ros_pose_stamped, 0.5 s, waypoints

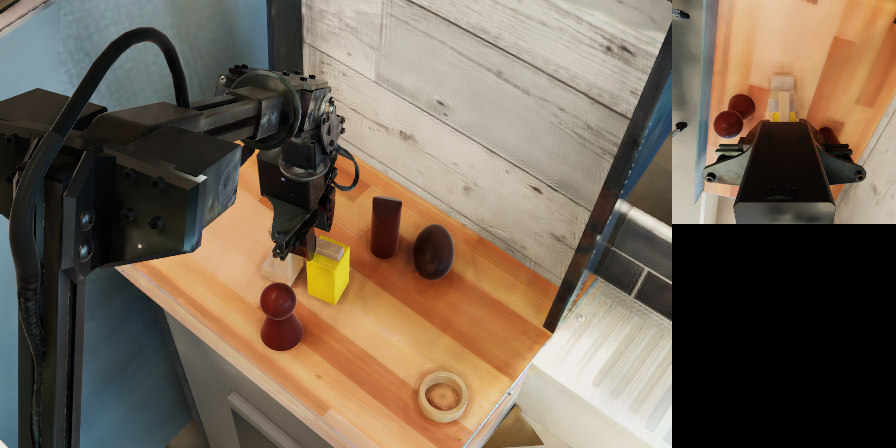R 330 136 78, 0 1 -100, 96 29 0, 27. Camera 38 -166 672, 43 40 -81, 68 -74 0
pose: {position: {x: 0.3301, y: 0.1355, z: 0.0779}, orientation: {x: -0.596, y: -0.803, z: -0.003, w: 0.003}}
gripper: {position: 0.0272}

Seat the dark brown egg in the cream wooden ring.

pose: {position: {x: 0.3303, y: 0.1319, z: 0.0952}, orientation: {x: -0.603, y: -0.797, z: -0.002, w: 0.003}}
gripper: {position: 0.0273}
